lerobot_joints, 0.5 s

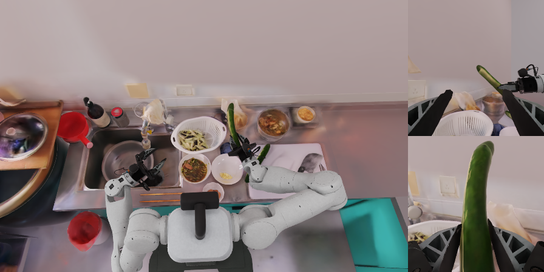R joints -137 26 95 -131 78 -38 -37, 465 -187 439, 93 34 -14, 34 -94 -2, 34. L joints 115 -68 -114 -116 -44 4 -64, 352 178 483, 56 -79 26, -82 -57 2, 71. Camera -96 -3 1537, 45 -2 -89, -4 -100 1
{"right_j1.pos": -136.9, "right_j2.pos": 25.8, "right_j3.pos": 94.8, "right_j4.pos": -131.1, "right_j5.pos": 77.9, "right_j6.pos": -38.4, "right_j7.pos": -36.7, "right_grip.pos": 41, "left_j1.pos": 114.7, "left_j2.pos": -68.1, "left_j3.pos": -114.4, "left_j4.pos": -115.7, "left_j5.pos": -43.6, "left_j6.pos": 3.5, "left_j7.pos": -64.3, "left_grip.pos": 87}

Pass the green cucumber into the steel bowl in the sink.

{"right_j1.pos": -150.4, "right_j2.pos": 32.3, "right_j3.pos": 110.9, "right_j4.pos": -129.5, "right_j5.pos": 72.3, "right_j6.pos": -41.8, "right_j7.pos": -24.1, "right_grip.pos": 0, "left_j1.pos": 108.5, "left_j2.pos": -72.6, "left_j3.pos": -101.8, "left_j4.pos": -123.2, "left_j5.pos": -52.9, "left_j6.pos": 32.3, "left_j7.pos": -44.7, "left_grip.pos": 86}
